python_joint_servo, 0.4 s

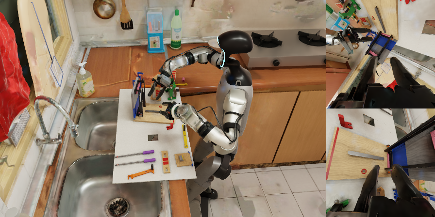R joints -73 -60 73 6 33 8 39, 366 -49 83, 37 66 -65, 87 0 49, 28. L joints -11 68 5 -29 55 -42 -25, 292 113 145, 68 -58 -44, 31 78 -55, 28. Camera 143 1033 919, 12 -76 -64, -99 -16 0
right.servo_j([-1.283, -1.042, 1.271, 0.097, 0.576, 0.145, 0.683])
right.gripper.move(0.028)
left.servo_j([-0.196, 1.184, 0.087, -0.499, 0.956, -0.736, -0.439])
left.gripper.move(0.028)

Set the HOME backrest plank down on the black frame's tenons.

right.servo_j([-1.383, -0.991, 1.317, 0.289, 0.516, 0.130, 0.896])
